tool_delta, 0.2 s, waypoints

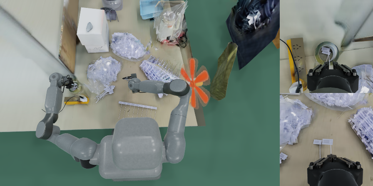R -51 1280 600, -9 87 48, 98 0 19, 1. L -574 1243 548, -5 96 26, 6 -26 96, 15. Camera 1346, 1 93 36, 100 -1 0

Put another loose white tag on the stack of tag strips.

R512500489500501500499 L498509479498500500501
